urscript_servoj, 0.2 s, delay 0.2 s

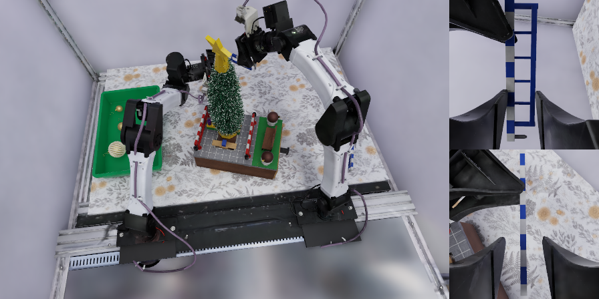R joints 18 117 122 -43 -21 -17, 500 -82 263, 59 58 -57, 71 -70 2, 47. L joints -19 135 98 48 65 76, 535 -24 231, 9 -99 8, -6 -9 -99, 35. Camera -167 44 881, 46 -3 -89, -11 -99 -2
servoj([0.3184, 2.0441, 2.1272, -0.7483, -0.3681, -0.2954]) # right
rq_move(115) # right
servoj([-0.3383, 2.3597, 1.7149, 0.8329, 1.1394, 1.3253]) # left
rq_move(152) # left

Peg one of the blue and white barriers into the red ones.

servoj([0.3259, 2.0780, 2.1469, -0.7509, -0.3650, -0.2901]) # right
servoj([-0.3383, 2.3597, 1.7148, 0.8340, 1.1394, 1.3253]) # left
rq_move(255) # left
